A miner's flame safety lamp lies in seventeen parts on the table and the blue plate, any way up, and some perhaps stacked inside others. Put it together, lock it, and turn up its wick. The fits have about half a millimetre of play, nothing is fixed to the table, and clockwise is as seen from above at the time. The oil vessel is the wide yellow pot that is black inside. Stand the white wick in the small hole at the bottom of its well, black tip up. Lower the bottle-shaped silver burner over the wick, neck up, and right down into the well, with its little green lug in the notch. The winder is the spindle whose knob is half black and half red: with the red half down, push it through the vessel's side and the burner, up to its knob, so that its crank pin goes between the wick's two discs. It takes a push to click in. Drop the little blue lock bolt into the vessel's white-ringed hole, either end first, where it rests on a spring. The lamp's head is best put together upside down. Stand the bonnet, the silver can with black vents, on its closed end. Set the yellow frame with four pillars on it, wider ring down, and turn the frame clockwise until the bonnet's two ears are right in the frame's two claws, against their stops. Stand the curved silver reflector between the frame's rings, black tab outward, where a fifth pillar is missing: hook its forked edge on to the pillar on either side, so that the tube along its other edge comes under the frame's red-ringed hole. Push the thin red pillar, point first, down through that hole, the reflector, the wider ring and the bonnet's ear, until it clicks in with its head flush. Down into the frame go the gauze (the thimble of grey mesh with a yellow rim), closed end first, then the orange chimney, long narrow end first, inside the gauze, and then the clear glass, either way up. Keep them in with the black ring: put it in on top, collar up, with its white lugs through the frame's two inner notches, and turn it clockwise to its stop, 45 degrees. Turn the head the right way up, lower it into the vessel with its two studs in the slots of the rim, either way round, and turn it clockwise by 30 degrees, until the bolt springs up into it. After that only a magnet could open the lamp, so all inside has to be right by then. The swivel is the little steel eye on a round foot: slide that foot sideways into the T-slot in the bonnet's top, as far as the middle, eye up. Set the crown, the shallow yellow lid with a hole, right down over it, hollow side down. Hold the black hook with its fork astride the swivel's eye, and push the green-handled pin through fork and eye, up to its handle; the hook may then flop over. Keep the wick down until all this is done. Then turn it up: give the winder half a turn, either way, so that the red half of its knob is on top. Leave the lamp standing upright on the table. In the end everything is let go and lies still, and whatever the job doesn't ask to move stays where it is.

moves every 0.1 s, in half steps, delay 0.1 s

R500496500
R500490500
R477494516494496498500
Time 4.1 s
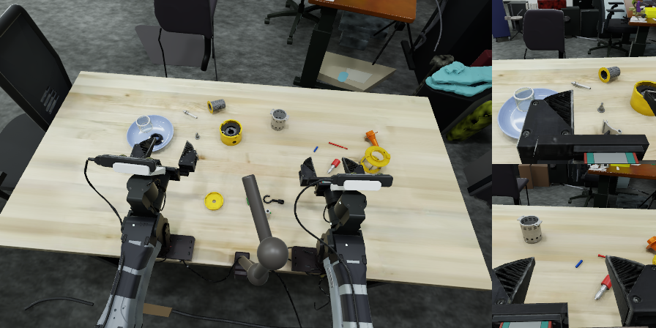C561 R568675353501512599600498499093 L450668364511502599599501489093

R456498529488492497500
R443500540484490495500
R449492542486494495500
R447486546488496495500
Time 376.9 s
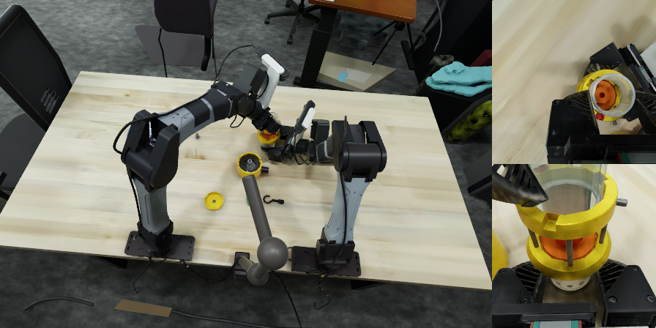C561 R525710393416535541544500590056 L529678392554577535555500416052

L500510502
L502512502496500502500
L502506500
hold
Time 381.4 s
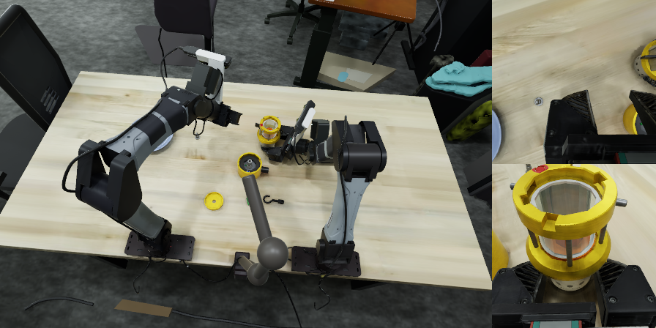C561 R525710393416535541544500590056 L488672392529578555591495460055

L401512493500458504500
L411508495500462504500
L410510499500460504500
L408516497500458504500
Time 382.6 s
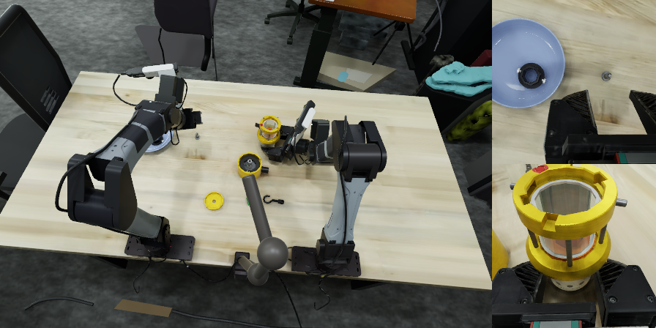C561 R525710393416535541544500590056 L452682392496581558599495513055

L427540489493470509500
L419538488492464507500
L413536488494462506500
L413538486492462507500
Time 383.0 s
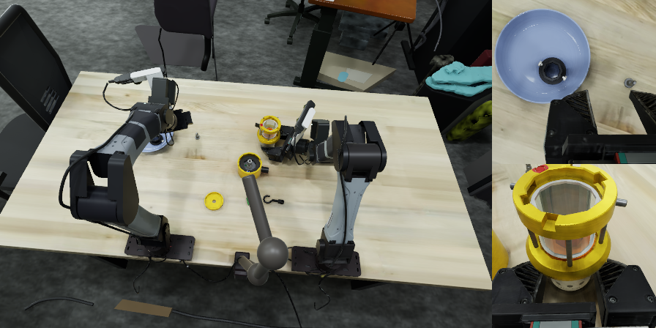C561 R525710393416535541544500590056 L442687392488582555596496528055

L419536486494466506500
L423534486495468508500
L435530483493472509500
L451532486492478507500
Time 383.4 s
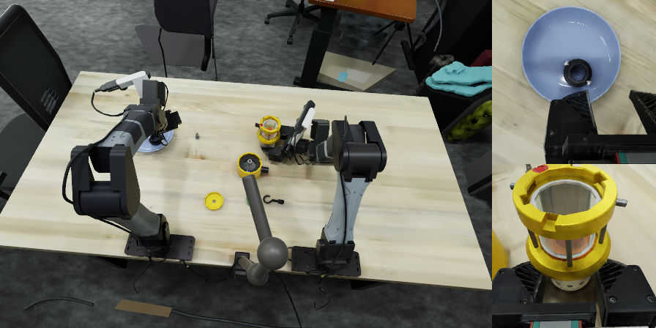C561 R525710393416535541544500590056 L432691392479583552590496543055

L461532491494484506500
L469532492494488506500
L473534486494490506500
L475532486495492508500
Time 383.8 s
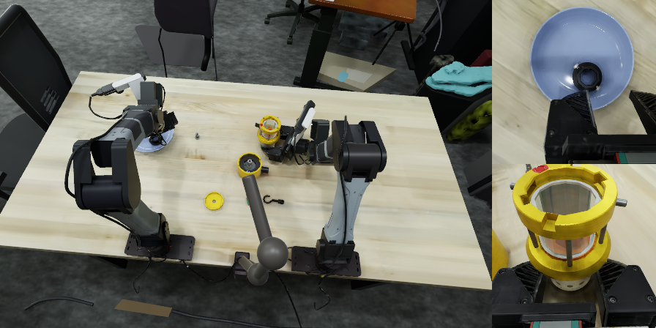C561 R525710393416535541544500590056 L429694393476583550588496548055

L475530486493492509500
L475530486493492509500
L475528486492492507500
L477520486494492506500
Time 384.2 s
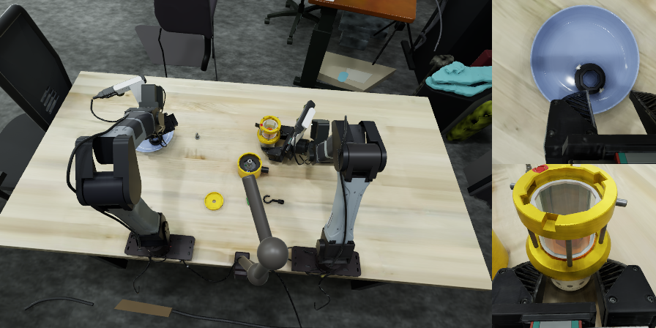C561 R525710393416535541544500590056 L428697394475583549587497549055

L479516486494492506500
L483514485494494506500
L483514483494494506500
L483512483494494506500
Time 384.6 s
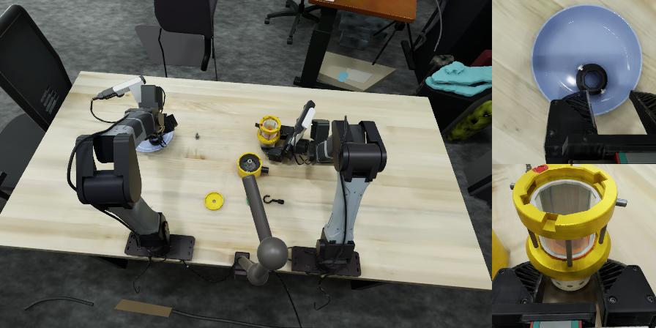C561 R525710393416535541544500590056 L427698394475584549587497550055

L483512483494494506500
L483508487496496506500
L487506491496496504500
L494504494
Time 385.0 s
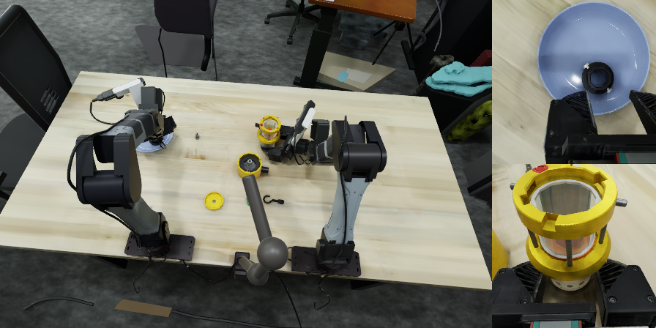C561 R525710393416535541544500590056 L425699392472584547586499552055

hold
hold
hold
hold
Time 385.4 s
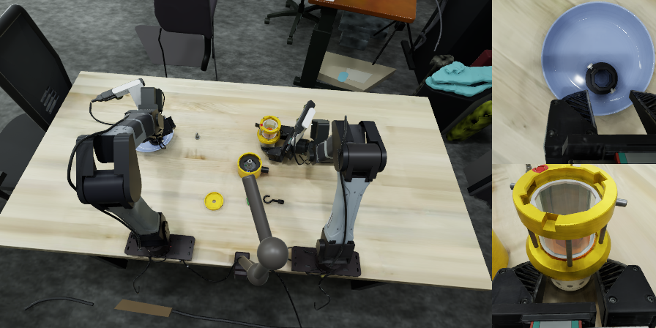C561 R525710393416535541544500590056 L425699392471584546585500552055

L498516504500502502500
L495528508
L492534507498502502500
L492532505
L494524506
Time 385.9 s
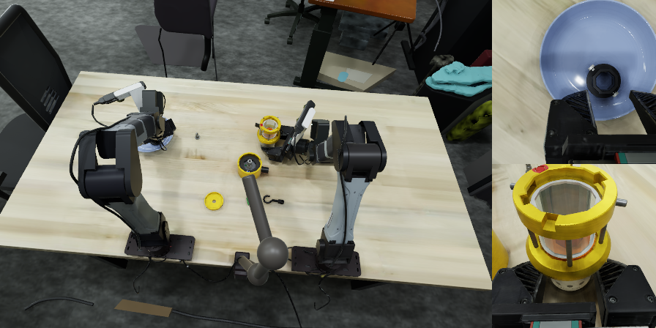C561 R525710393416535541544500590056 L424704393471584546585501553055

L496520506
L498514504
L496512504
L496512506500502500500
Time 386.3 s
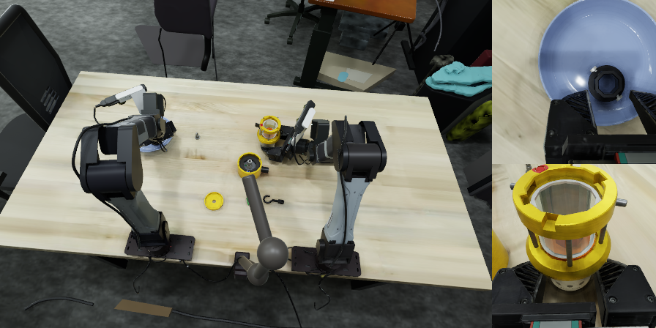C561 R525710393416535541544500590056 L423707393470584545585501553055

L496516506
L498516506
L500510504
L500506502
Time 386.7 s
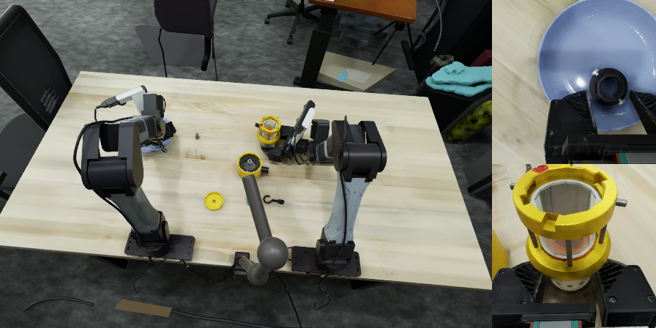C561 R525710393416535541544500590056 L423709394470584545584501554055

hold
hold
hold
hold
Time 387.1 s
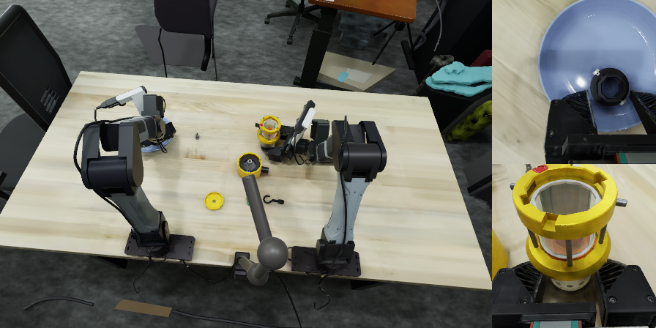C561 R525710393416535541544500590056 L422709394470584545584501554055

hold
hold
hold
hold
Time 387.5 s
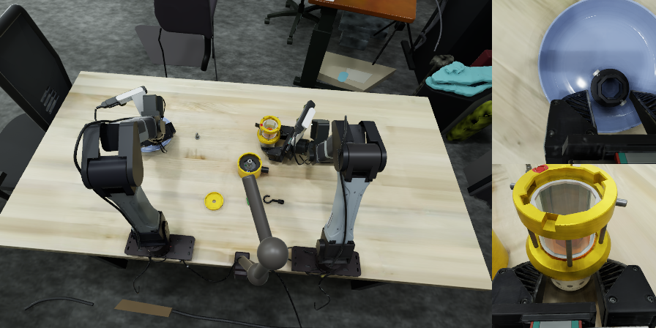C561 R525710393416535541544500590056 L422709394470584545585502553055

L502500502500500500492
L502500500500500500492
L502500500500498500484
L502498502502498500484
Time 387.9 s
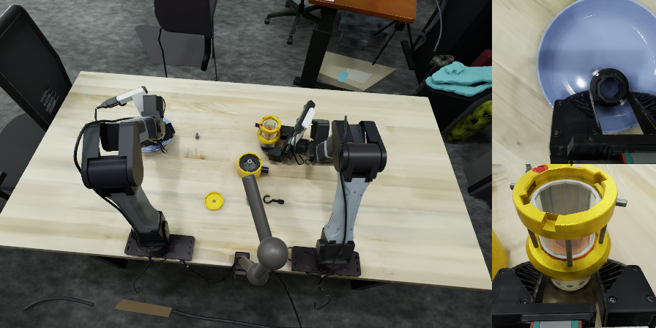C561 R525710393416535541544500590056 L422710394470584545585502552045

L500498502502498500484
L500498500502498500484
L500498500500500500492
L505470516508500501492
